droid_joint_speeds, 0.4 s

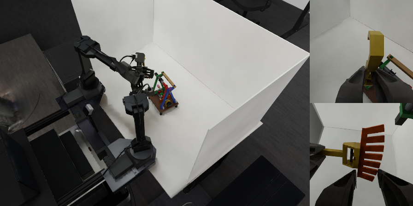R joints 66 3 56 30 -62 67, 243 60 279, 74 67 1, 9 -8 -99, 32. L joints -72 8 4 56 103 -113, 265 38 352, 66 57 -49, 65 -76 0, 7. Camera -222 -696 1231, 36 46 -81, 79 -61 0

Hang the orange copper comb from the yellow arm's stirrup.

[-0.39, -0.10, 0.12, -0.94, 0.12, 0.50, 1.00, -0.06, -0.25, 0.32, 0.10, -0.32, 0.13, 1.00]
